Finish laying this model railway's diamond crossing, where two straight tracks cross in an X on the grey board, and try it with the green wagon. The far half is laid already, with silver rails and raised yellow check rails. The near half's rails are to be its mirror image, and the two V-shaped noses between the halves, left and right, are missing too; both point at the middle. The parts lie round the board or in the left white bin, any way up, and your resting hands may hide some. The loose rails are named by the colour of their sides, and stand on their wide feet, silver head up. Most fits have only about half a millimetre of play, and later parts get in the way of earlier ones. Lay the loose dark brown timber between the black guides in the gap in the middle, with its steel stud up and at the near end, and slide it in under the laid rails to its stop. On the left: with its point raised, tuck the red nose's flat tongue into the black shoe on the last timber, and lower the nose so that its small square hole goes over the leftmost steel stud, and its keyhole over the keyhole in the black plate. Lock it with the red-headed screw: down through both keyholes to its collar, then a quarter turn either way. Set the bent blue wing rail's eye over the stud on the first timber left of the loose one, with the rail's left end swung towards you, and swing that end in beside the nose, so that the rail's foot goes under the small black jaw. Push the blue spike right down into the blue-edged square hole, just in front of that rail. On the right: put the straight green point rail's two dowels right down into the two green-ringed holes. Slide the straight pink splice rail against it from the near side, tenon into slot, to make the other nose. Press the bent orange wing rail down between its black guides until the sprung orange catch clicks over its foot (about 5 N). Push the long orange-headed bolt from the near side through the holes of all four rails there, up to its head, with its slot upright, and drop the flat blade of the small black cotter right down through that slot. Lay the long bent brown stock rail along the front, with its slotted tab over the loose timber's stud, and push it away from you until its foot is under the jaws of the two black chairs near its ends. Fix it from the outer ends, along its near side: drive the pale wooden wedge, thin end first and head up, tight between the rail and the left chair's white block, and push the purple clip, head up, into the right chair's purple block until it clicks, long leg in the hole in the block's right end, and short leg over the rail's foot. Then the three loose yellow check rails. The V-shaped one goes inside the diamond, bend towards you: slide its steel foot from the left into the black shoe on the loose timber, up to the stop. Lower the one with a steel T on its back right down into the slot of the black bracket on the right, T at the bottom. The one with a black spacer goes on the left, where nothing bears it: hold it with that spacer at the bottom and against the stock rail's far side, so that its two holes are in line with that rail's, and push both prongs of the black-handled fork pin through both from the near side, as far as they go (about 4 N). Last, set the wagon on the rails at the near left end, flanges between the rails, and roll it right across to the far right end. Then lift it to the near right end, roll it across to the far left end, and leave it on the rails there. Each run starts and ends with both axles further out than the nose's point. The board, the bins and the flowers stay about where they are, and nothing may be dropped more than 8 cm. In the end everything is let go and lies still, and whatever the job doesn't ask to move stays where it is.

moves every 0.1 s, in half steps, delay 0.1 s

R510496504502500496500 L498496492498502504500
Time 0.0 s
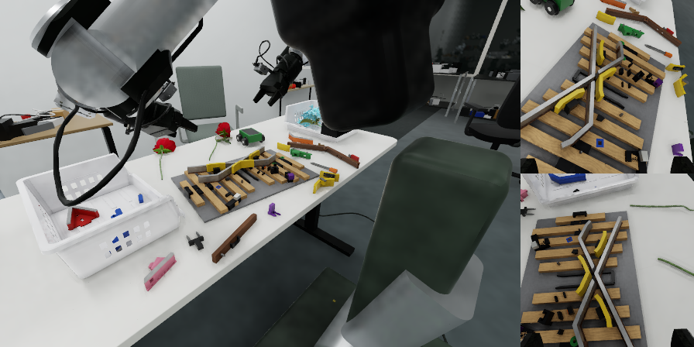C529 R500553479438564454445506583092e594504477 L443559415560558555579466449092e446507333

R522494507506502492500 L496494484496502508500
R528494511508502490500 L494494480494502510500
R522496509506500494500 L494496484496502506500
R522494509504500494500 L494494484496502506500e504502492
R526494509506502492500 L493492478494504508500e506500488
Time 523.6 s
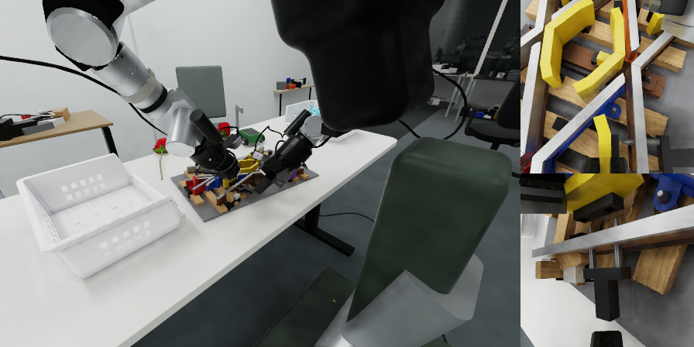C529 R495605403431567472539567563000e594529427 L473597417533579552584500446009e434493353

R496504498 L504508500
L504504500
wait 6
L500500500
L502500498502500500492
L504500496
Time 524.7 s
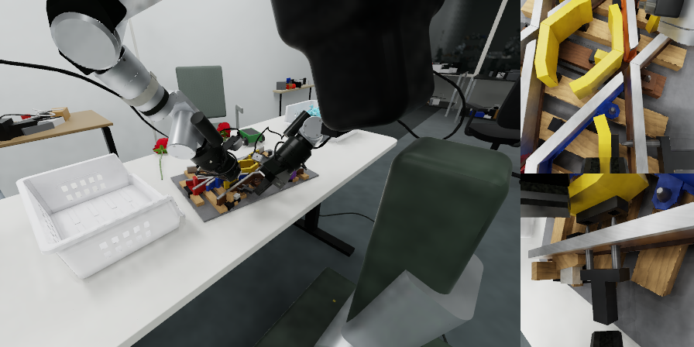C529 R495606403431567472539567563000e593529427 L474598417533579552584500446009e435494353

L504500492
L504500494
L504500496
L504500496
L504498496
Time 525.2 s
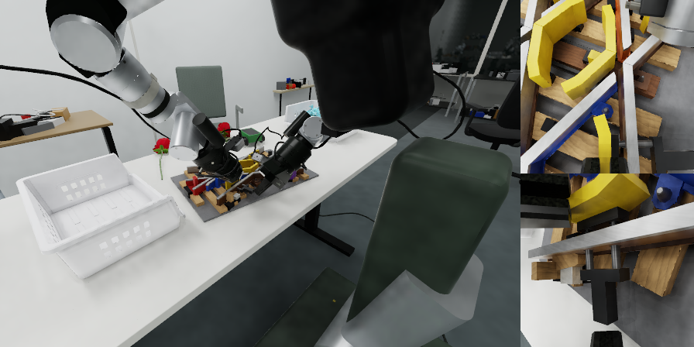C529 R495606403431567472539567563000e593529427 L476598416533579552584500446009e435495351

L502498496
L502500496
L504500496
L504500496
hold
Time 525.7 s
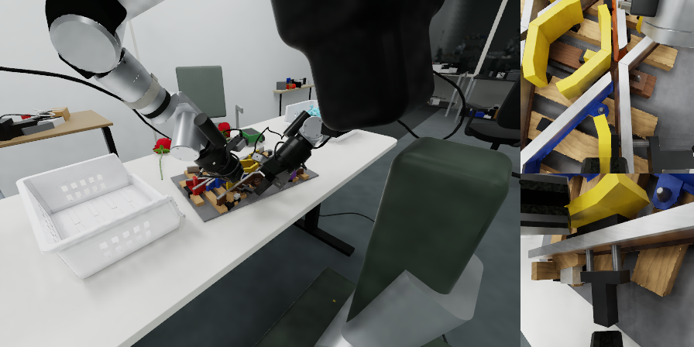C529 R495606403431567472539567563000e593529427 L476598415533579552584501446009e435495351

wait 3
R498500502
R496500502
R494498504
R492498504
R492498506
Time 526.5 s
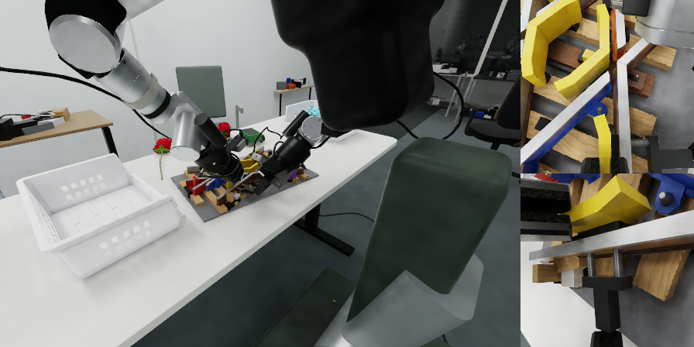C529 R494605403431567472539567563000e593529427 L476598415533579552584500446009e435495351

R494498506e494500516
R492496508e494500518
R492496510
R490496510
R488496512
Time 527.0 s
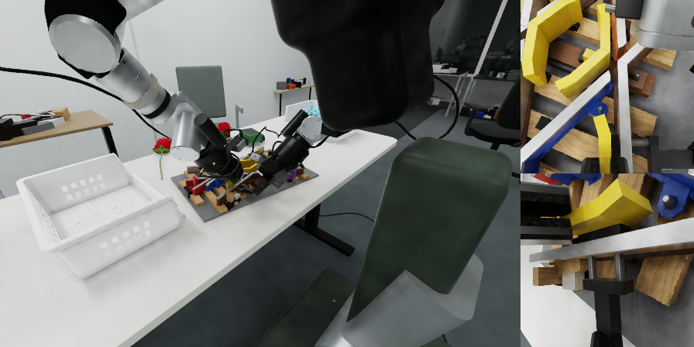C529 R493605403432567471539567563000e592529429 L476598415533579552584501446009e435495351

R484496514
R482494516
R480492518
R478492519
R476490521
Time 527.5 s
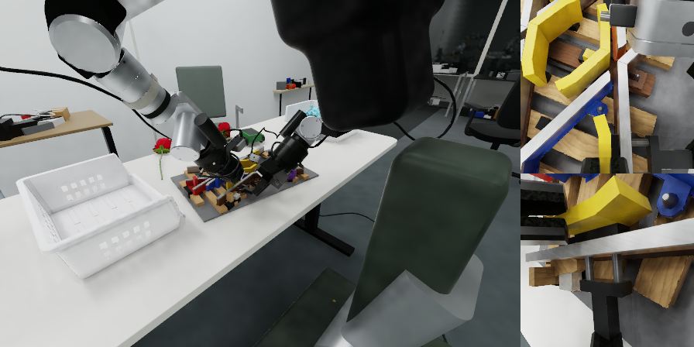C529 R493606403433568470540567563000e591529430 L476598415533579552584501446009e435495351

R475488523502502504500e489500522
R476488521502504506500e488500520
R479488523504502508500
R479488523504504506500
R479488523504504506500
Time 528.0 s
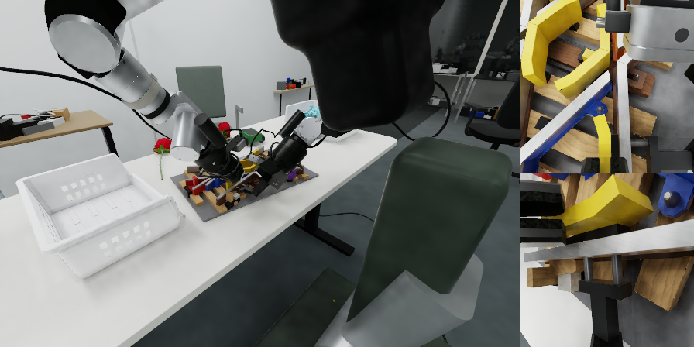C529 R492607403434568469540567563000e589529432 L476598415533579552584501446009e435495351

R479486523502504506500
R479486523502504506500
R479488523504504506500
R479488523504504506500
R479486523502504506500
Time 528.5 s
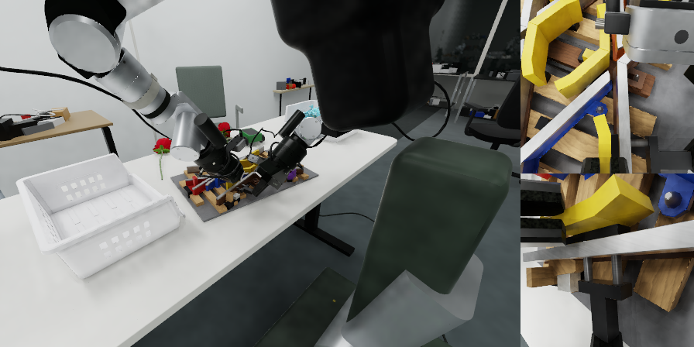C529 R492607403434569470540566563000e589530432 L476598415533579552584501446009e435495351

R479484523502504506500
R479484523502504506500
R479484523502504508500
R480486520502504506500
R494496508
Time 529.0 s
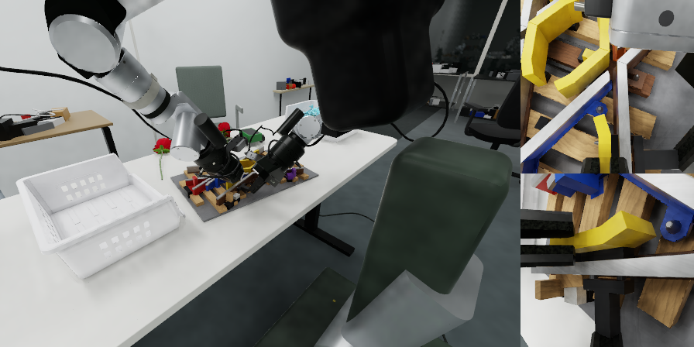C529 R490605405432567471539567563000e589530433 L476598415533579552584501446009e435495351

R496496506
R498496502
R498498502
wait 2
R506492504 L500500500500500500514
R514488506 L500500500500500500508
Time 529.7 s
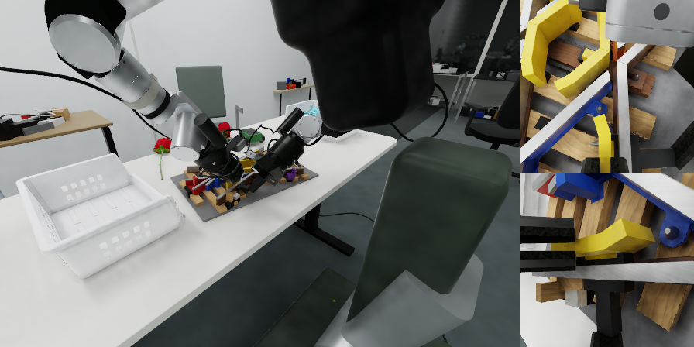C529 R490604406432567471539567563000e589529433 L476598415533579552584501446010e435495351

R518488506
R522494501 L494502500
R524496497 L494502500
R522500497 L494502500
R530486503 L488476488
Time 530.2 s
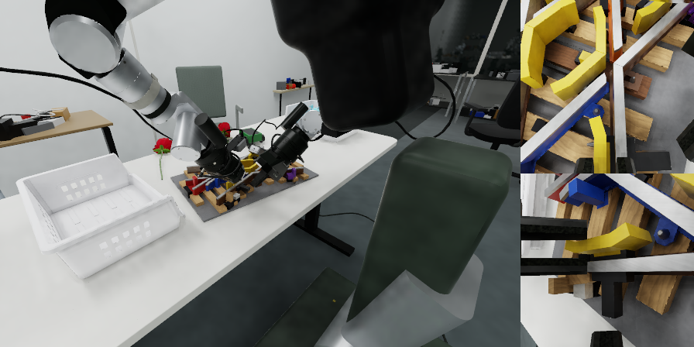C529 R492600407431566472539567563000e594528433 L477598415533579552584500446017e435495350

R544472509 L481452476
R534486505 L482464484
R520504500 L490488498
R510506494
R508506494
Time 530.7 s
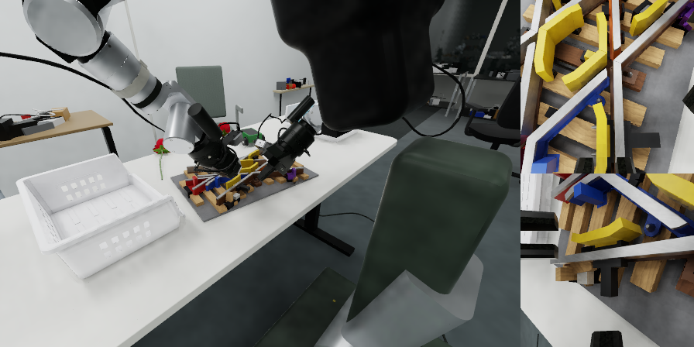C529 R497596409431566472539567563000e599526434 L475592412533579552584500446017e433489348

R508506494
R508506494
R508504494
R506504498
hold
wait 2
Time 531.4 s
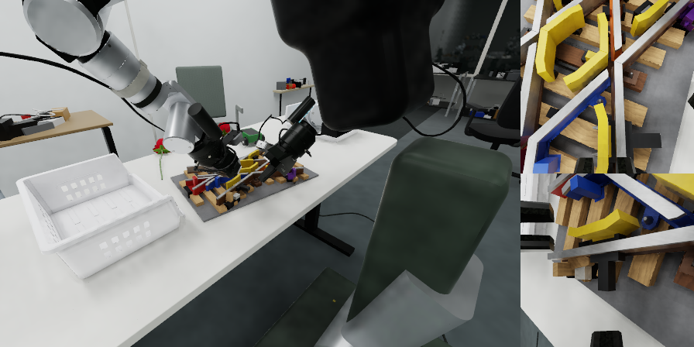C529 R498597409431567472539567563000e600526434 L475592412533579552584500446017e432488348

hold
R500478504502502500540 L498480498
R498456508504502500540 L496460496
R497442530508506496540 L476440481
R495438554514508492540 L459428463
R493454546512506496540 L461448467
R493472526506504500527 L476472481
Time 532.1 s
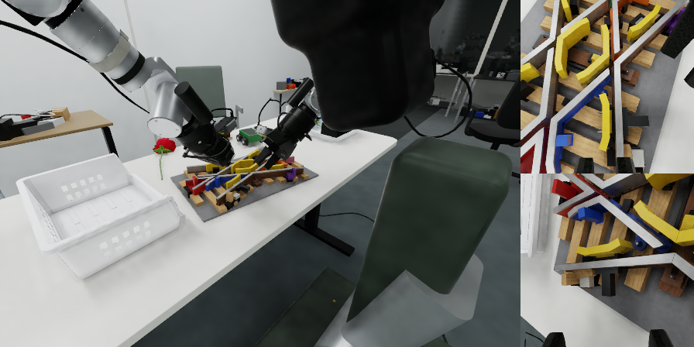C529 R498586416434572479544560567069e603525431 L470580407533579552584500446017e429477343

R498484520504504498511 L484480484
R497482522 L484480484
R496482520504504498500 L484482484
R497484522506504498500e498502494 L484482484
R494482520 L484482484
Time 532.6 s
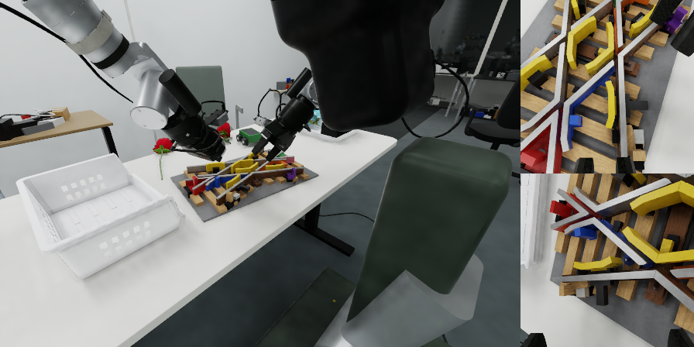C529 R498582422435575484548556568087e603525432 L465574403533579552584500446017e428471338

R496484520504502500500 L484482484
R499484524506502498500 L484482484
R497484524 L484482482
R495484526504502498500 L484484482
R497484526506504498500 L482484482
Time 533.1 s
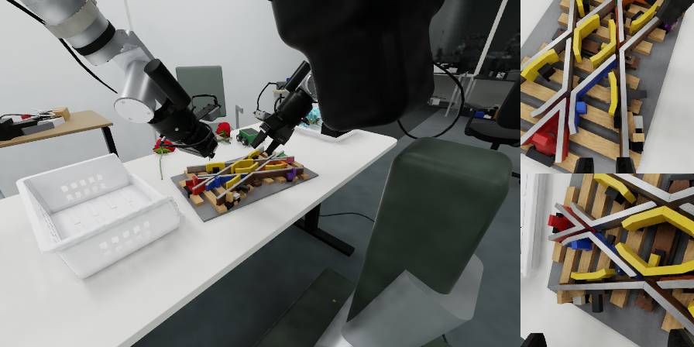C529 R498579427437576488550553569087e602525433 L461570399533579552584500446017e429465333

R497482524506504500500 L482482482
R497484522 L484484484
R497486524504502498500 L484484484
R497486526506502498500 L484484484
R495484524504502500500 L482484482
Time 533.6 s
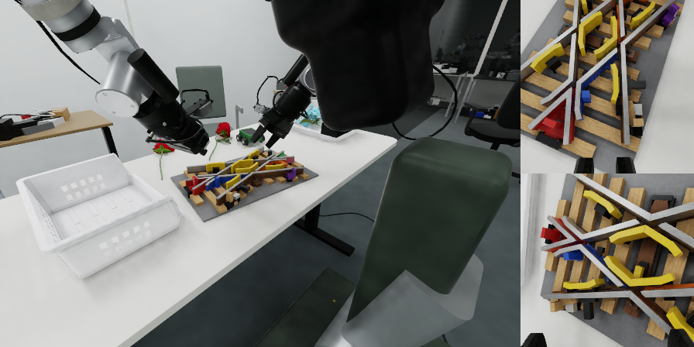C529 R498576433438578492552549570087e601526435 L457566395533579552584500446017e430460329

R497484524504502498500 L484482482
R497484524506502498500 L482482482
R495484524506502500500 L484484484
R497486522504504500500 L484486486
R498490516 L488492490
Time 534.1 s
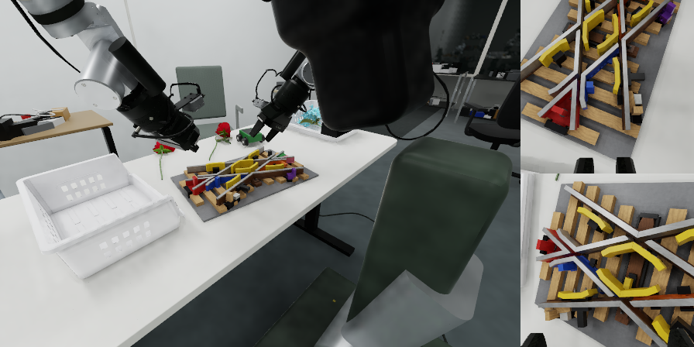C529 R497573438440580496554545571087e599526437 L453561391533579552584500446017e431456325

R498490514502502498500 L490492490
R498490514 L490490490e509498478
R494488516504500500500 L490490490e509498476
R498490514e496502496 L490492486
R498490514504502500500e496502494 L492492488
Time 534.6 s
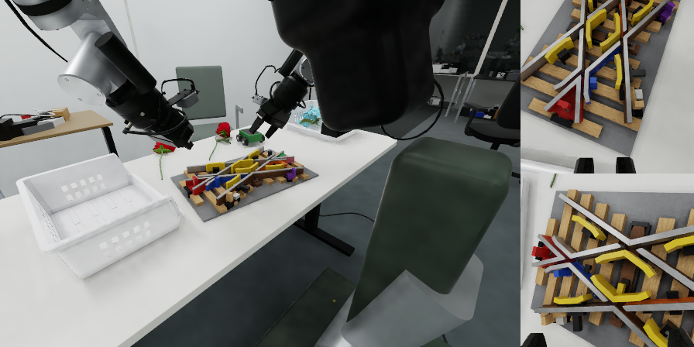C529 R497571442441581498556542571087e598526439 L451559389533579552584501446017e433454321

R498490508 L492492492
R496492508 L492494494
R496492510 L492494494
R498492510502502500500 L492494494
R500494508 L494494494e506502486
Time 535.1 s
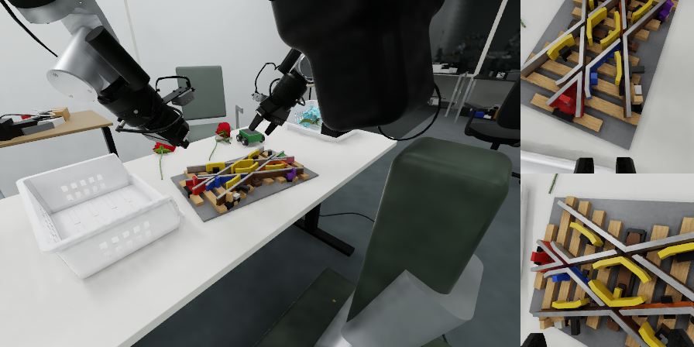C529 R497569444441581500557541571087e597526439 L449557387533579552584500446017e434453319

R498494506 L494494496e506502486
R498494508502502500500 L496498490
R498494508 L496498490
R496492506 L496496494
R496492508502500500500 L496496494
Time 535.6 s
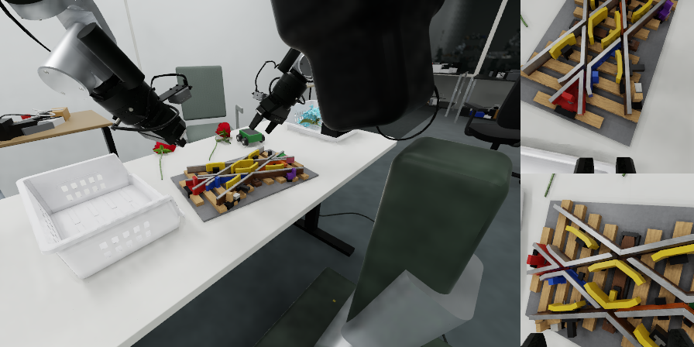C529 R497569446442581502558540571087e597526439 L448556385533579552584501446017e435453317

R498492508 L496494494
R498492508 L494494494
R498494508502502500500 L494496496
R498494508 L494496496
R498494502 L496496496
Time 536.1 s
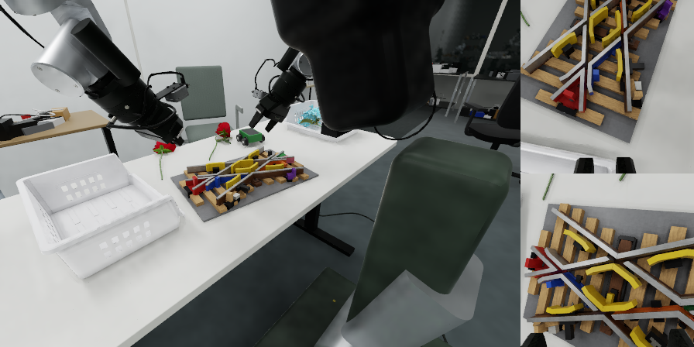C529 R497568447442582503558538572087e596526440 L446555384533579552584501446017e435452316

R498496500
hold
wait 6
Re498500502
R500500502498502498500e498500502
R498502504498506498500e496500504
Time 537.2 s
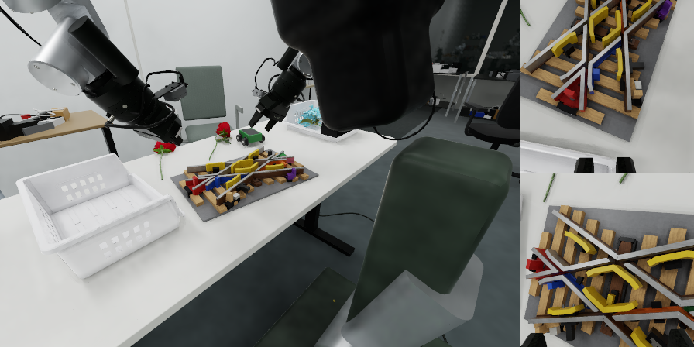C529 R497567448442582503559538571087e596526440 L446554384533579552584501446017e436451316

R498504506496510500500e496500504
R500506508494512498500e498500504
R500510512492514498500e496500506
R498510514492516498500e496500508
R500510514490520498500e496498510
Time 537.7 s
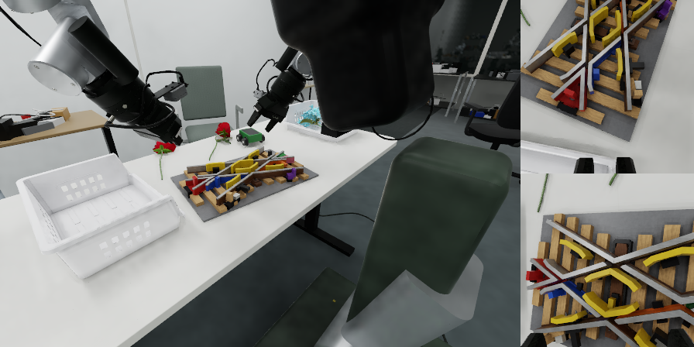C529 R496568449443582505566542562087e595526441 L446554384533579552584501446017e436451316

R500510516490522498500e494498512
R500512518490524496500e494498512
R498512520488526496500e492498512
R499514522486528498500e492498514
R499514524486532498500e494498514
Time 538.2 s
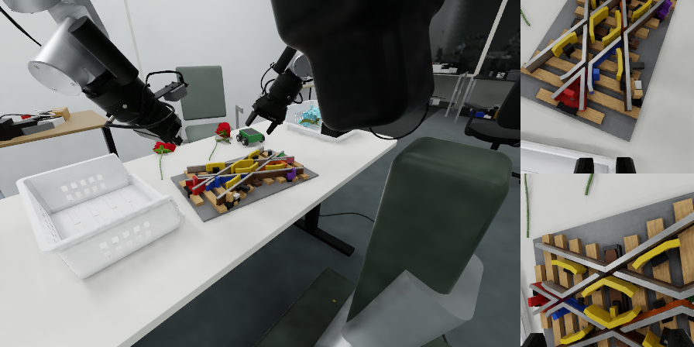C529 R495570454446583509579547540087e594526444 L446554384533579552584501446017e436451316

R499514526486534498500e492498514
R499512528486534498500e492498514
R499512530486534500500e492496516
R499512532486536500500e492496516
R501514534486540500500e490496516
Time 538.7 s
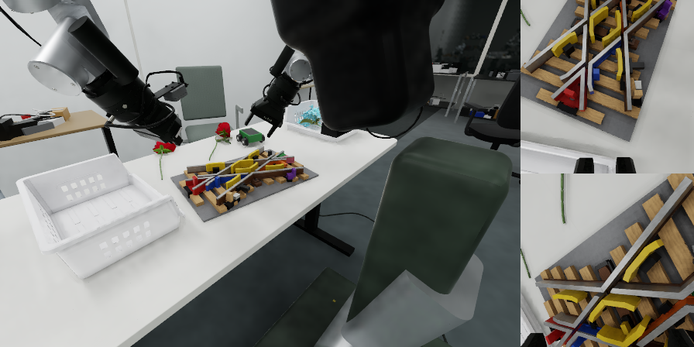C529 R495573460449585513586551505087e592526447 L446554384533579552584501446017e436451316

R499512534486542502500e490496516
R499512534486540502500e490496518
R499512536484540502500e488496518
R499512538484544504500e488496518
R499510540486544504500e488496518
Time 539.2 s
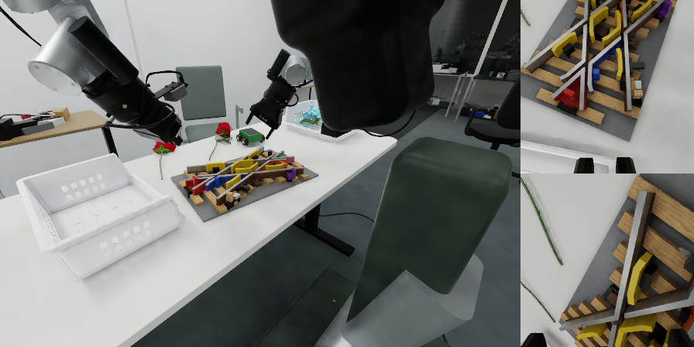C529 R494576469453586520578551463087e589525451 L446554384533579552584501446017e436451316

R499510540486544504500e488494518
R499508540486546506500e488494518
R499506540486544506500e488494518
R499506542486544508500e488494518
R499506544486546508500e488494518
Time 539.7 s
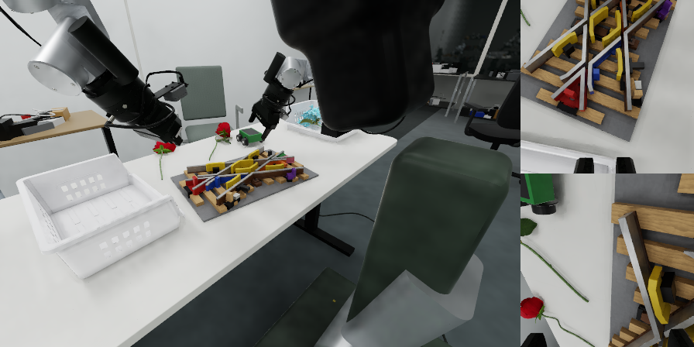C529 R493578479457586526550547427087e587524455 L446554384533579552584501446017e436451316

R501506544488546508500e488494518
R501502544488546510500e490492516
R503502542488544510500e490492516
R503502544490544510500e490492516
R501500546490544512500e490492516
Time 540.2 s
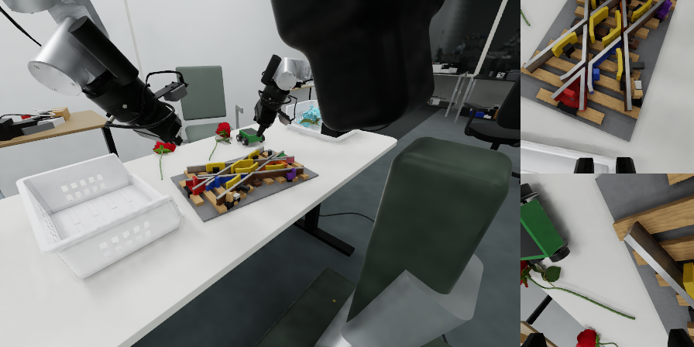C529 R494579489462586533509539408087e584522459 L446554384533579552584501446017e436451316

R501500542490542512500e490492516
R503498542490542512500e490492516
R503498542492540514500e490492514
R503498542492538514500e492492514
R503498538492538512500e490492514
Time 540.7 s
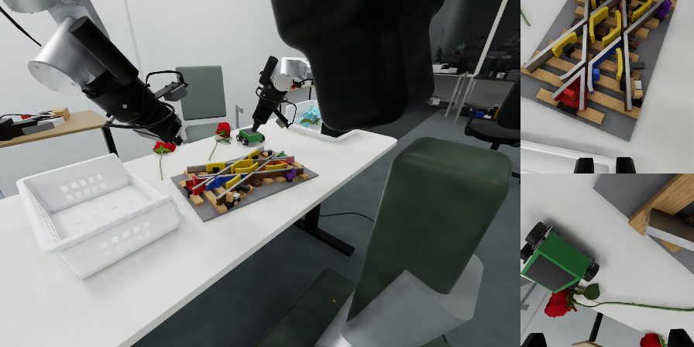C529 R494579499465585539467528410087e582520462 L446554384533579552584501446017e436451316

R503496538492536512500e490492514
R503496536494534512500e492492512
R505496536494534514500e494492512
R503494532494530514500e494492510
R505494532496528512500e494494510
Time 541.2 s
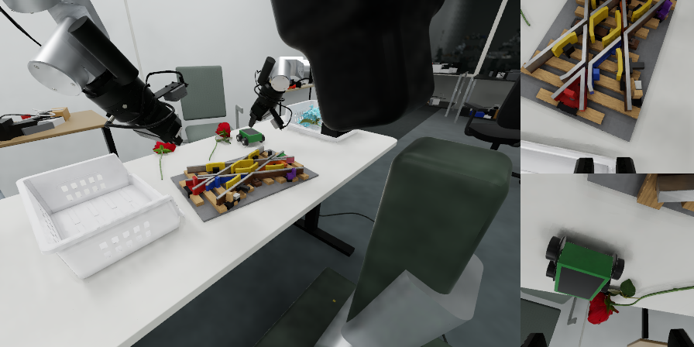C529 R494578508467583544436515424087e580519465 L446554384533579552584501446017e436451316

R505494530496526510500e492494510
R505496526496524510500e492494510
R503496524496522510500e494494508
R503496522498520508500e494494508
R504496520498518506500e494494508
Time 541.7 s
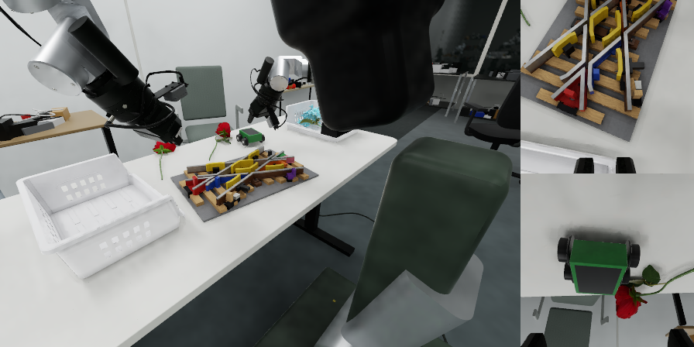C529 R495577514469582548420505440087e578517467 L446554384533579552584501446017e436451316

R504496518498512504500e496496506
R504498514498510504500e498496504
R502498510498510504500e498498504
R502500508e498498502
R502500506e500498502
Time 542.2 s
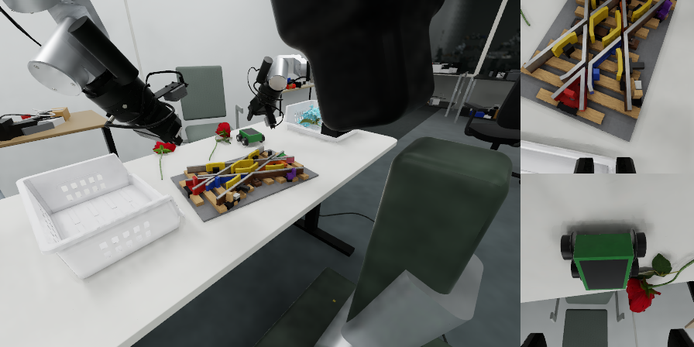C529 R495577517470581550414500449087e577517468 L446554384533579552584501446017e436451316

R502500504
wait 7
R498510506
R494520510
R492516506e485518474
R490516506e481522468
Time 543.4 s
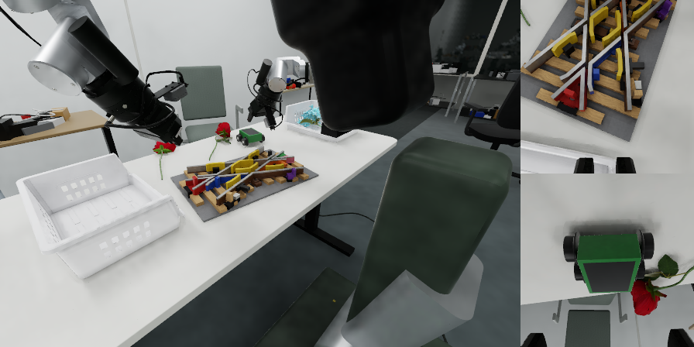C529 R495579519471581551414501449087e576517468 L446554384533579552584501446017e436451316

R490526504
R494520504
R490514508
R488518510e475514475
R490516506e477518469
